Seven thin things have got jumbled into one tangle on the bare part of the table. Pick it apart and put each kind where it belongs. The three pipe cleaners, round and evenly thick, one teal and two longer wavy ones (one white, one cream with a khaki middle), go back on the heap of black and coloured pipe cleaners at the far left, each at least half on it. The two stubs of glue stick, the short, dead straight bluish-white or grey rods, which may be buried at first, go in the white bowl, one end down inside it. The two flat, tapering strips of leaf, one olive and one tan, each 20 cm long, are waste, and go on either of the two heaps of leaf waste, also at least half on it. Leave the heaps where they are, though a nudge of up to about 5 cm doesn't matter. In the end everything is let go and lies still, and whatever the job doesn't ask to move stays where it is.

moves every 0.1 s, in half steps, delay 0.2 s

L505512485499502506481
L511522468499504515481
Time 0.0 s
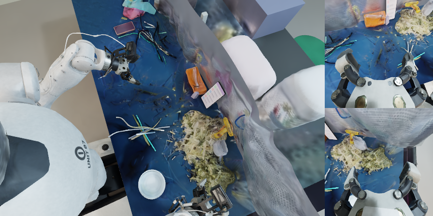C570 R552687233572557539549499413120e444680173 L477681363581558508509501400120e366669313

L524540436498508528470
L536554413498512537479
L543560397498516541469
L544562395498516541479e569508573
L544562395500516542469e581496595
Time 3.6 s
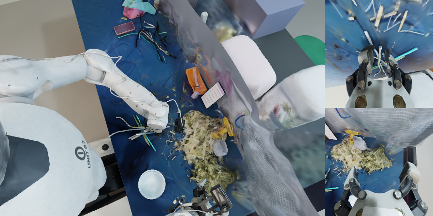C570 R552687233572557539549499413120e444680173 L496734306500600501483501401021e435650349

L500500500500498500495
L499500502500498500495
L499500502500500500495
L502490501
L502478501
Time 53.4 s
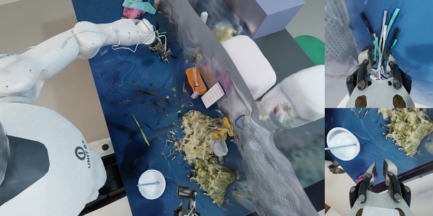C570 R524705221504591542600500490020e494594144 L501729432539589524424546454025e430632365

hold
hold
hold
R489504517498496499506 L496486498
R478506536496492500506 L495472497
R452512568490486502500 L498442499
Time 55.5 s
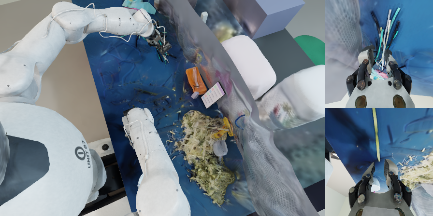C570 R477722297500600502589499546025e501614234 L500714431539589524424545454025e418620373

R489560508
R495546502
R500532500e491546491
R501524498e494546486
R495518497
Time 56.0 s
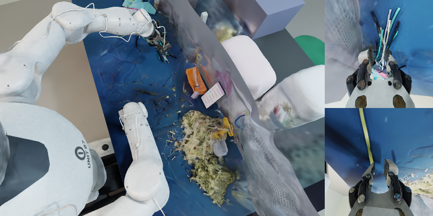C570 R472735305500600501588499548025e491629242 L500714431539589524424545454025e418620373

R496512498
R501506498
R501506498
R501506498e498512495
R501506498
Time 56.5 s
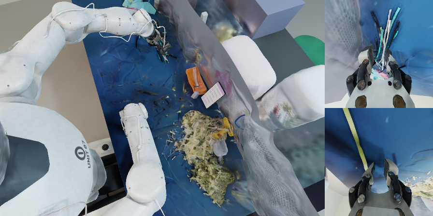C570 R472737305500600501588500548025e490634240 L500714431539589524424545454025e418620373

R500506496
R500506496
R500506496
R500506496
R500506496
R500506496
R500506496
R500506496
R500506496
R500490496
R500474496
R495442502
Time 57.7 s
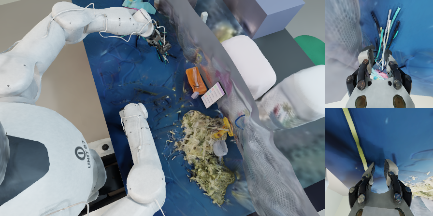C570 R472737305500600501588500548025e491635240 L500714431539589524424545454025e418620373

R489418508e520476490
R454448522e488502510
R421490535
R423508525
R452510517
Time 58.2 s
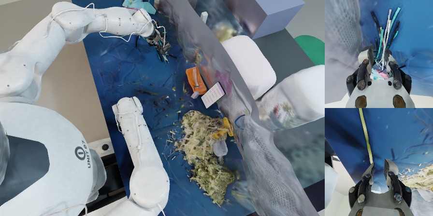C570 R466725308500600501588499547025e492632240 L500714431539589524424545454025e418620373

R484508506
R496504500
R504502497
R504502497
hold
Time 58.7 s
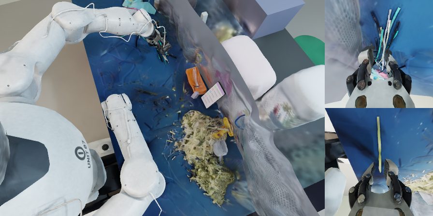C570 R457727311499600501588500548025e485635245 L500714431539589524424545454025e418620373

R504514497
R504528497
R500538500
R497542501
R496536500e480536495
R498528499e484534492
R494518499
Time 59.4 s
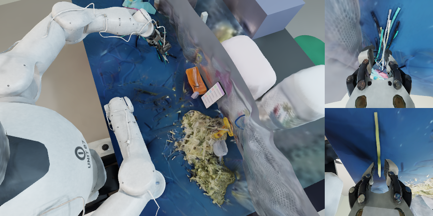C570 R458734310501600501588499548025e483638245 L500714431539589524424545454025e418620373

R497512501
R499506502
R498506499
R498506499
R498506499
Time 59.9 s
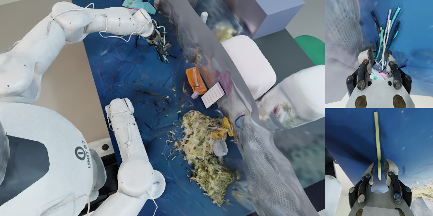C570 R457737310500600501588500548025e481642244 L500714431539589524424545454025e418620373

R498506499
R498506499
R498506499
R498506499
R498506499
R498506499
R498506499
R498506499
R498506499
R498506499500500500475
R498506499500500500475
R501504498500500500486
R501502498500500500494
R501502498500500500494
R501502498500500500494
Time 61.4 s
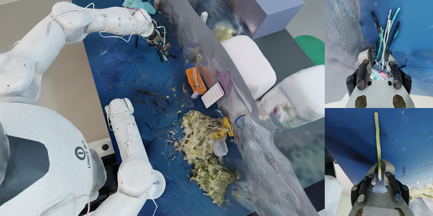C570 R457737311500600501588500548007e481642244 L500714431539589524424545454025e418620373

R501492498
R501480498
R502454501
R501436503
R502440505e521482494
R502450505e516486494
R498472504
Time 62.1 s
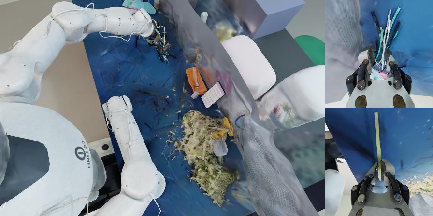C570 R457729310500600500588500548007e485639243 L500714431539589524424545454025e418620373

R501488503
hold
hold
hold
hold
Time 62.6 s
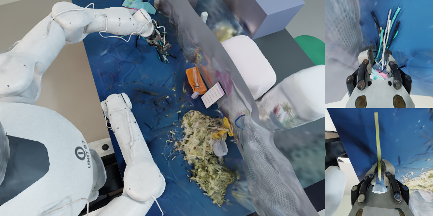C570 R457724310500600501588500548007e487637242 L500714431539589524424545454025e418620373

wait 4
R516496494500508500494
R533490487502516501494
R569482476504528502494
R593476469505538503494
R610478465508546502494
R611484463508548502494
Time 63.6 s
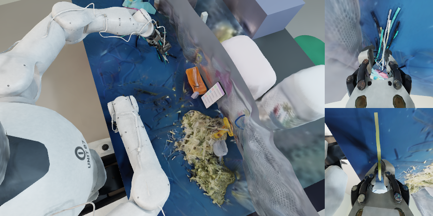C570 R467722307499600502594500534007e493636236 L500714431539589524424545454025e418620373

R613490459508546502494e547482430
R612494461509546500494e539482432
R618498459506546496494
R615500460507548499494
R615500460507548499494
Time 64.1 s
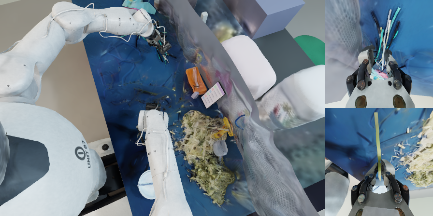C570 R495719297501600509600500491007e506633218 L500714431539589524424545454025e418620373

R618502459508548497494
R614504457508548497494
R614504457505548498494
R613514459504532497494
R612524461503518499494
